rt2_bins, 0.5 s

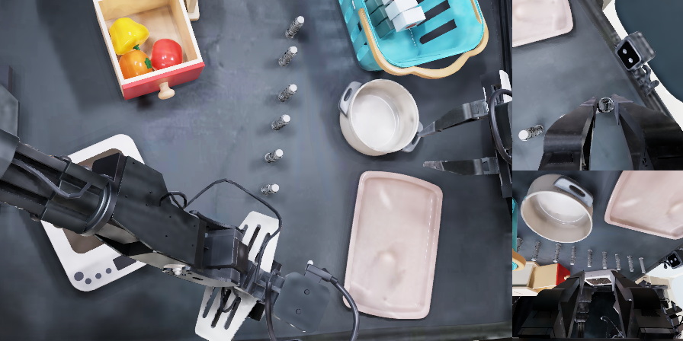R -34 -164 149, -7 65 -76, -99 -11 0, 33. L -220 50 98, -36 -56 -75, -88 47 7, 13. Camera -120 202 715, 10 -22 -97, -3 -97 22

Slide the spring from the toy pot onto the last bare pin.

0 128 128 128 128 128 128 111 128 128 126 128 128 128 255
